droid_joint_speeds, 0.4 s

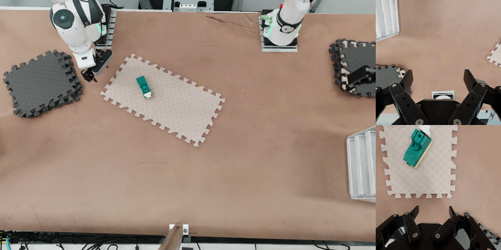R joints 22 -14 2 -170 -1 156 -37, 295 -395 95, -1 -2 -100, 88 -47 0, 88. L joints -12 -1 15 -97 0 95 6, 549 547 442, -3 -1 -100, -4 -100 1, 88. Camera 872 45 1041, -32 -2 -95, -2 100 -1

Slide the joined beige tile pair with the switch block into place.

[0.01, 0.01, 0.01, -0.03, -0.01, 0.06, 0.01, 0.00, 0.00, 0.00, 0.00, 0.00, 0.00, 0.00, 0.00, 0.00]
